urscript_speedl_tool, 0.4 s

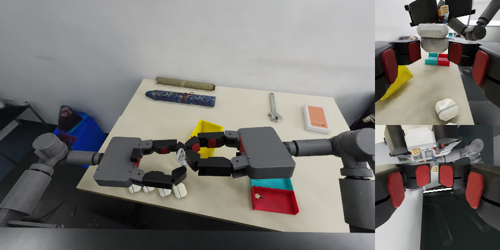R -14 465 304, -100 9 1, -3 -25 -97, 3. L -10 540 313, 100 1 -7, -7 0 -100, 33. Base. Camera 1439, -1 74 67, 100 1 0

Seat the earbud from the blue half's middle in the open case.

speedl(in_tool([0.005, -0.003, 0.002, 0.02, 0.00, 0.01]), a=5) # right
rq_move(255) # right
speedl(in_tool([0.002, -0.002, 0.000, 0.02, 0.00, 0.00]), a=5) # left
rq_move(199) # left
set_base([0.000, 0.000, 0.000])
